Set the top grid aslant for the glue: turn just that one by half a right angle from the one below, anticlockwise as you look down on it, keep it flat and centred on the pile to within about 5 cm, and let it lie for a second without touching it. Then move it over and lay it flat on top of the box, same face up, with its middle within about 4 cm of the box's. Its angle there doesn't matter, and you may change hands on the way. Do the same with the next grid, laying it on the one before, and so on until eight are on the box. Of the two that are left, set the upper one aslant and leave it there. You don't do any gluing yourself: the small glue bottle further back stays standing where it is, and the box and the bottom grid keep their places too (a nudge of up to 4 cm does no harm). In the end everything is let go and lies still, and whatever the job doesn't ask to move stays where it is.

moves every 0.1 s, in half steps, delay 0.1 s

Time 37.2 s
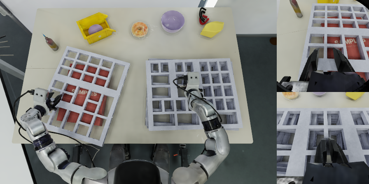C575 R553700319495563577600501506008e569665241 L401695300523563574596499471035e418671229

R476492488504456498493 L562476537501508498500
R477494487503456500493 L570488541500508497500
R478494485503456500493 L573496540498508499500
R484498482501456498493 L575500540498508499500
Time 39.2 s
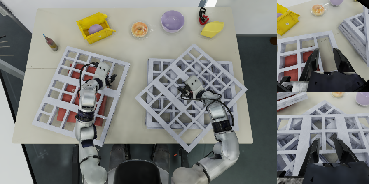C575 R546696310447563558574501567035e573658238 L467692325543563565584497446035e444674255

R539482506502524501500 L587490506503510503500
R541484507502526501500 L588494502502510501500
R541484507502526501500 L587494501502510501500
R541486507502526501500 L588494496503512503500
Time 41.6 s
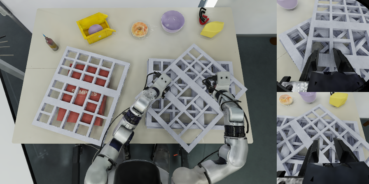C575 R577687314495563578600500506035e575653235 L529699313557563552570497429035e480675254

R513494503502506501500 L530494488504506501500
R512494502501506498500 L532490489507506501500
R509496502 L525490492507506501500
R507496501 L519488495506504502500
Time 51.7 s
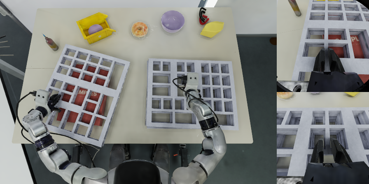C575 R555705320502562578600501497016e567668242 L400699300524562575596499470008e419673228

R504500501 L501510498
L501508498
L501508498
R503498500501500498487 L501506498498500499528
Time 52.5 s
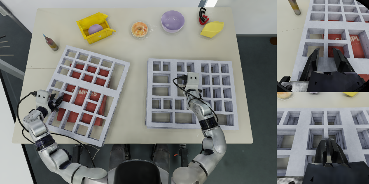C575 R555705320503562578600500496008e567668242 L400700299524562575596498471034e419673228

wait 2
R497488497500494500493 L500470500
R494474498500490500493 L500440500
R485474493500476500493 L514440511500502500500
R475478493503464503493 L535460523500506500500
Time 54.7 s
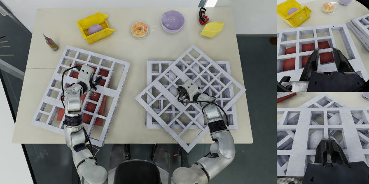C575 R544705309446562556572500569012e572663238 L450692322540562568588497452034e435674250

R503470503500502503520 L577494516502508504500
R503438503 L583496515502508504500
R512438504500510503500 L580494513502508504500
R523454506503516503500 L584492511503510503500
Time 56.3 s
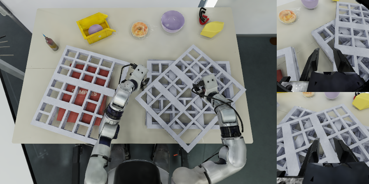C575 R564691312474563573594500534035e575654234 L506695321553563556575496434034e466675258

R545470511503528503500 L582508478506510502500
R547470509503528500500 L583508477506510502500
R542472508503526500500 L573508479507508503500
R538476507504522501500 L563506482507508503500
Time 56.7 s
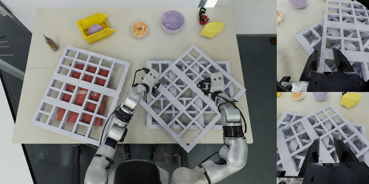C575 R571688313485564576598500520035e575653234 L519698317556564554572495431034e474676256

R533480506503518503500 L557500484509508502500
R522482505503512503500 L538496487506508502500
R520484503502510501500 L534492489506506502500
R515486504503510503500 L533494488506506502500
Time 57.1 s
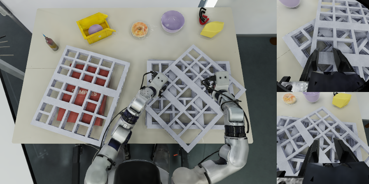C575 R575686313492564577599500511035e575653234 L526701314556564553571496429034e478676254

R516484505504510501500 L536492488507506501500
R512486504504508501500 L532490492509506502500
R509488505503506503500 L528494491506506502500
R511486506503506503500 L528494491506506502500
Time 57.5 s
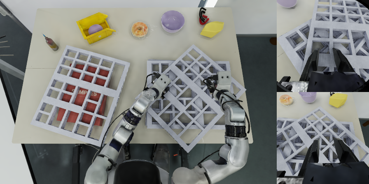C575 R578685314495563577600499506035e575652235 L529702313557564552570496429034e480676253

R511486506503508503500 L529490493507506501500
R510488503503508500500 L530488491509506502500
R507490503 L523486493509506502500
R502490504 L518484497509504502500
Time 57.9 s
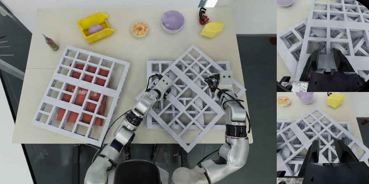C575 R579684314498563577600499503035e575652235 L532703312557564551569496428034e481676253

R502492504 L515486497506504502500
R502490504 L514486498506504502500
R502490504 L515486497507504501500
R500492503 L515484497507506501500
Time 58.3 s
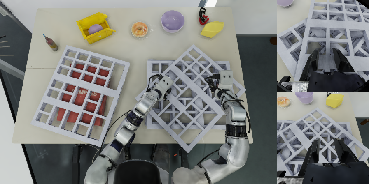C575 R579684314499563578600499502035e574652235 L532703312557564552569497428034e481676253

R500496503 L513486497506504499500
L507492498
L503496500
hold
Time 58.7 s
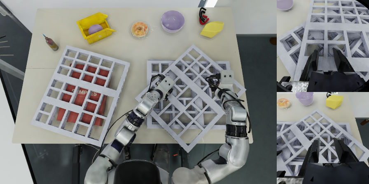C575 R579683314499562578600500502035e574652235 L534701311558563552568498427034e481675253

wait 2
Le476490517
Le457474532
L513502487495506496500e449458538
L507512488493502499500e463464527
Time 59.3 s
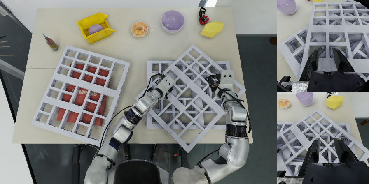C575 R579683314499562578600500502035e574652235 L534700312558561554567501426034e478673256

L496510499
L476508517500490503500
L468498531505486504500
L470498527505488504500
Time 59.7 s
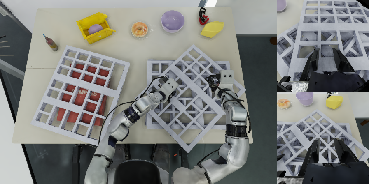C575 R579683314499562578600500502035e574652235 L536701309560563550565498424034e475670258

L483498515503492503500
L491496508
L497496503
L502496501
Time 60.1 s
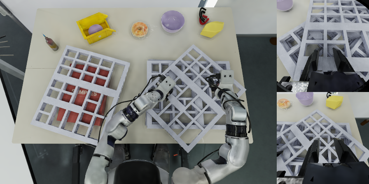C575 R579683314499562578600500502035e574652235 L534702311557563553568500427034e474670258

hold
hold
hold
hold
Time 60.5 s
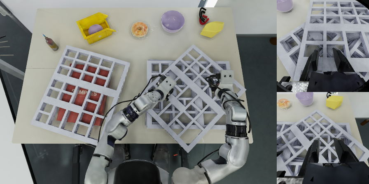C575 R579683314499562578600500502035e574652235 L534701311558562553568500426034e474670258

L496518502
L495534503
L495530503
L495518503
L498510499
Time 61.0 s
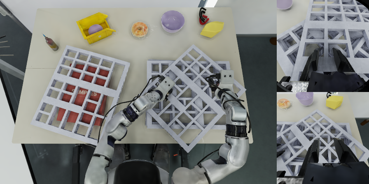C575 R579683314499562578600500502035e574652235 L534704312558562553568499427034e474671258

L498510499
L498510499499500502479
L498510496499500502479
L498508496496500502487
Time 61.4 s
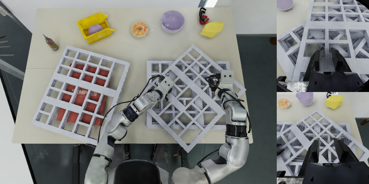C575 R579683314499562578600500502035e574652235 L534704312558561554568499427021e474671258

L499508494
L497506497
L497506497
L497506497
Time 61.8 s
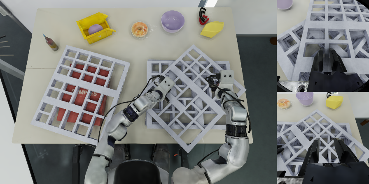C575 R579683314499562578600500502035e574652235 L534704312558562553568499427014e474671258

L498504499499500502487
L498502499500500500487
L497502500500500500493
L497502500500500500493
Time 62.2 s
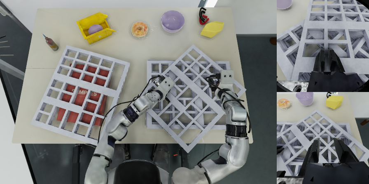C575 R579683314499562578600500502035e574652235 L534705312558562553568499427008e474671258

L497502500500500500493
L496480502
L493458502
L477442510500498500493
L464426522503494497493
L464420525503496493493
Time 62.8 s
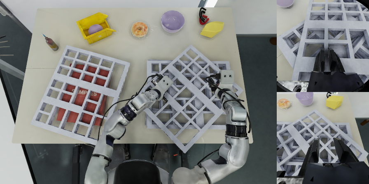C575 R579683314499562578600500502035e574652235 L529702312555566552569500428008e472669259

L459434526505496491493
L445450530505494491493
L446460529506496489493
L441468529505494491493
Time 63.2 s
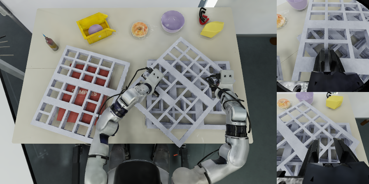C575 R579683314499562578600500502035e574652235 L517695317551566555573501431008e465666261

L437472527505494491493
L442472525505494491493
L436472525506494492493
L434472524506494492493
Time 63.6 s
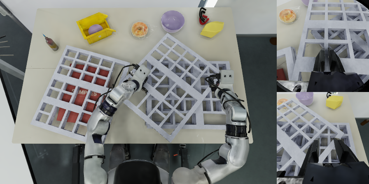C575 R579683314499562578600500502035e574652235 L504695321549566557576500435008e456666261

L436472523508494493493
L435472520508494493493
L432470520509492492493
L430470520511492493493
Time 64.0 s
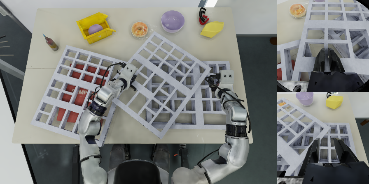C575 R579683314499562578600500502035e574652235 L490695323546567558579499439008e448665259

R483500502 L433468516511494493493
R467500506 L431468516511494493493
R453498508 L432468515511494493493
R446514510499502502500 L427468511511492493493
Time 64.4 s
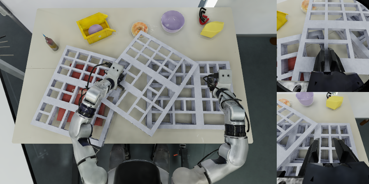C575 R577684315500562578600499501035e574653236 L475696324543567560583498444008e440665256

R439526512 L427468508512492494493
R433536513 L425466507512492494493
R444542512502502501500 L432462505512494494493
R447548511 L426458502512492494493
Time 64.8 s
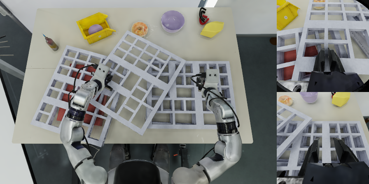C575 R567689317501563577600499500035e573657238 L461696323540567563586498448008e433664252

R450550511502502501500 L426456499514492496493
R458542510 L428460496512492494493
R462540508503502500500 L430462495512494494493
R467538506 L431466493514494496493
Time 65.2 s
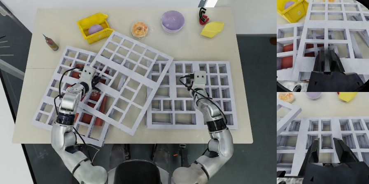C575 R558698319500563578600501499035e570663241 L447694320536567565588497453008e427662246

R478530505 L424468490513492497493
R490522502 L422468486513490497493
R500518500 L423464487513492497493
R501520498 L427468485513492497493
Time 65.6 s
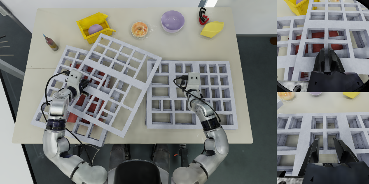C575 R555703320501562578600501498035e568667242 L433694316533567566591497458008e422661240

R500520500 L427468482513492497493
R499518502 L422468479514490498493
R500514500 L425466478514492498493
R500514500 L426464477515492497493
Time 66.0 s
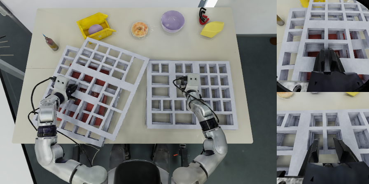C575 R555706320501562578600501498035e568668241 L420694310529567568593497463008e418659234

R498512499 L430466475514494496493
R498508499 L432464473514494498493
R500506497 L436462477516494500493
R498504499 L445464482514494498493
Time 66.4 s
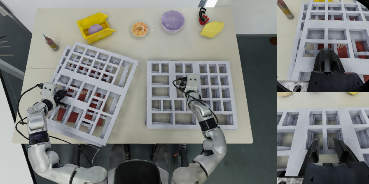C575 R555707320501562578600501498035e568669241 L408694303527567569594497467008e416657229

L456466488514494498493
L462466493513496500493
L476478498512498502493
L485486506512498502493
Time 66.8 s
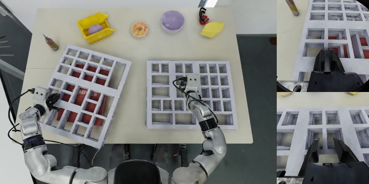C575 R555708320501562578600501498035e568669241 L402694299526566571595496469008e416656227

L491492508512500502493
L494492511512500502493
L494492511512500502493
L494492511510498500493
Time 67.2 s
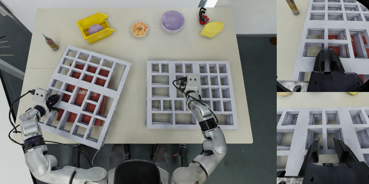C575 R555708320501562578600500498035e568669241 L401696298526566571595496469008e416657227

L494496511510498500493
L494492508510498500493
L492486507510498500493
L494482508508498499493
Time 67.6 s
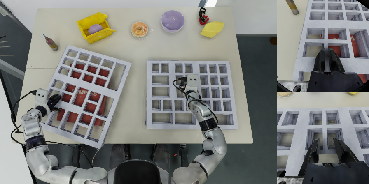C575 R555708320501562578600500498035e568669241 L401698299526565572595497469008e416658227

L492480507507498501493
L494482508507498501493
L494482508507498501493
L492482507507498501493
L495484506507500501493
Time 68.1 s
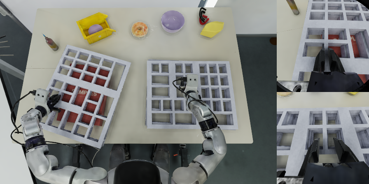C575 R555708320501562578600500498035e568669241 L401698299525564572595497469008e416658226

L498488506
L499492502
hold
hold
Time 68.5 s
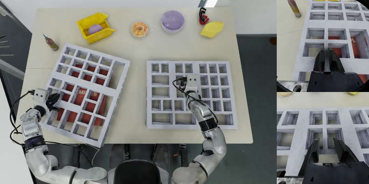C575 R555708320501562578600500498035e568669241 L400696300525562574595498470008e416658226

hold
hold
R496500502500498500485 L498510499
R492500504500496500485 L500518500
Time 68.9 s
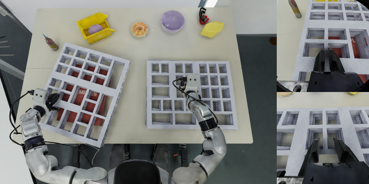C575 R555708320501562578600501498032e568669241 L400696299525562574595498470008e415658226

R497500503498496499485 L500516500
R502500501500498497492 L501514498
R504500501 L501510498
R504500501 L501510498
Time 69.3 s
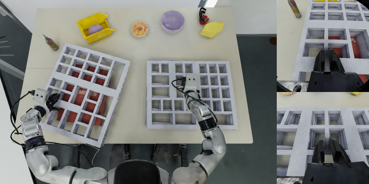C575 R554708320499562578600500501015e567669242 L400697300525561575595499469008e416659226

L501510498
L503510500
R503498500500500500486 L501508498497500500528
R503498500500502500487 L501506498497500500528
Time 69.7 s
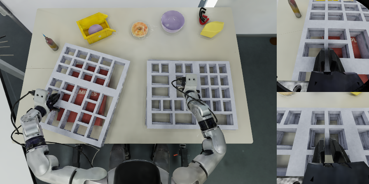C575 R554708320500562578600500501011e567669242 L400697300525561575595498470011e416659226

R503500500500500500493 L501504498497500500520
R502500501500500500493
R500500500500500500493
hold
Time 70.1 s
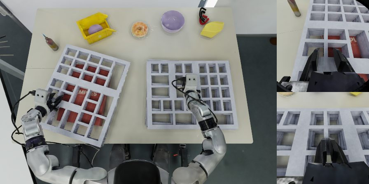C575 R554708320499562578600500501008e568669242 L401698300525562574595498470034e416659226

hold
R498486499500496500493 L500468500
R495474496500490500493 L500440500
R493478497499490502493 L501452498
R483482496502480501493 L517472508
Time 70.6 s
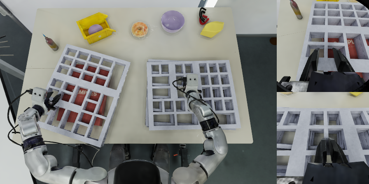C575 R554707319498563577600499503008e568667241 L400692300524562574595498470034e416657227

R475482496503468503493 L531482519498504499500
R476484491504460501493 L551484533500506500500
R476488488503458500493 L560494538499506502500
R474488487504458501493 L570506538497508500500
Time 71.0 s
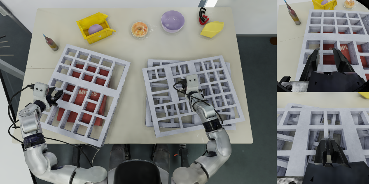C575 R551706317483564575598501521008e570665240 L406688304527561574595498468034e416655229

R476490486504458501493 L571502539499508502500
R476488486506456499493 L570502538499508502500
R481492482504458498493 L572502535499508502500
R487492482504458498493 L573504533499508502500
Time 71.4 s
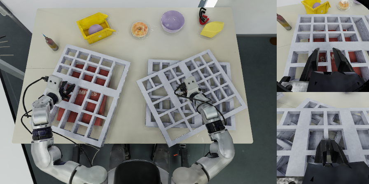C575 R547705313463563568589502546009e571663239 L419688311531562572593497463034e418657234

R485490483504458501493 L573502533499508502500
R490496487504464501493 L577500531499510502500
R494502488506470499493 L577500531499510502500
R497510495506482499493 L576500527500510503500
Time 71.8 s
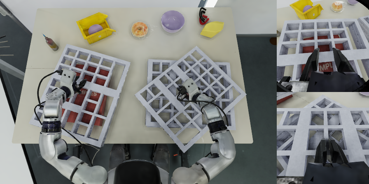C575 R544706309448563558576502565009e572663238 L433688317535562570591497458034e422659240

R497516500504492501493 L576498527502510501500
R499510504 L581500524502510501500
R500502503 L581494524502510501500
R499500502500500500528 L585496519502510501500
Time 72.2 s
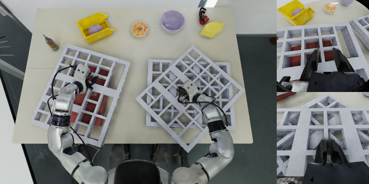C575 R544708309445562556572501569008e571664239 L446689322538562568588497453034e426661246

R499498502502500501528 L586494518502510501500
R502470501500500500520 L584496514502510501500
R500438503 L585492512502510501500
R509438502500508503500 L585492509502510501500
